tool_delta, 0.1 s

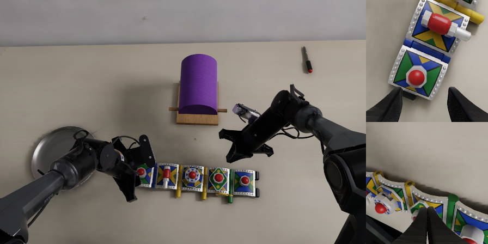R 111 806 271, -51 82 -27, 86 50 -14, 0. L -149 792 223, 21 97 9, 31 2 -95, 47. Camera 872, -2 90 43, 100 3 0

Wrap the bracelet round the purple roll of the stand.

R500500500500500500500 L500496482502500499501
